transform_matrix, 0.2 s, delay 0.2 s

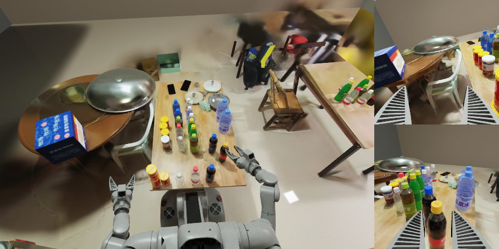R 527 -279 252, 85 34 -40, 37 -93 0, 58. L 382 405 270, 90 23 -36, 13 -95 -27, 118. Camera -74 28 1301, 62 -3 -78, -7 -100 -3
right matrix: 0.373 0.367 0.852 0.527 0.144 -0.930 0.338 -0.279 0.917 -0.004 -0.399 0.252; gripper: 0.058
left matrix: 0.409 0.134 0.903 0.382 -0.197 -0.953 0.230 0.405 0.891 -0.272 -0.363 0.270; gripper: 0.118

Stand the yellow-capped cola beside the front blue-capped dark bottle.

right matrix: 0.360 0.374 0.855 0.578 0.147 -0.927 0.344 -0.261 0.921 0.001 -0.389 0.230; gripper: 0.050
left matrix: 0.409 0.134 0.903 0.382 -0.197 -0.953 0.231 0.406 0.891 -0.272 -0.364 0.270
